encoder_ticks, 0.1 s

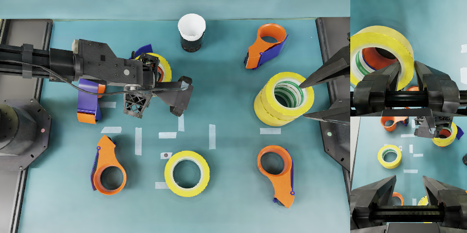R joints 1 -45 33 -1 56 2, -5 -201 324, -1 71 -70, 100 0 -1, 44. L joints 9 14 19 16 59 18, 114 105 67, 24 6 -97, -93 29 -21, 20. Camera -135 -4 679, 28 4 -96, 1 -100 -4
2061,1537,2426,2036,2689,2072,44,2145,2209,2260,2230,2719,2254,20

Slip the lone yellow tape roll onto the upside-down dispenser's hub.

2061,1537,2426,2036,2689,2072,44,2160,2206,2265,2223,2707,2266,0
